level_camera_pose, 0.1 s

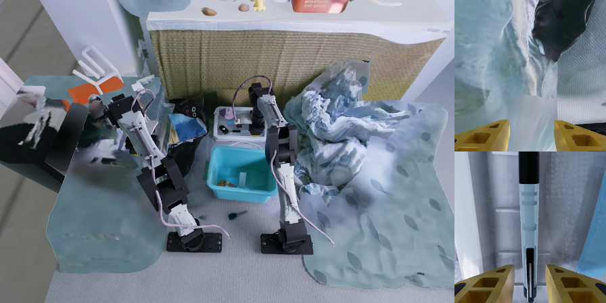R 124 966 686, -6 100 3, -1 -3 100, 22. L -276 775 448, 0 100 1, 99 0 -12, 32. Camera 994, 0 86 51, 100 0 0
R531742421494600503499497600022 L431694362500600501599500488032

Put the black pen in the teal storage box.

R531742421494600503500497600022 L431694362500600501599500488033
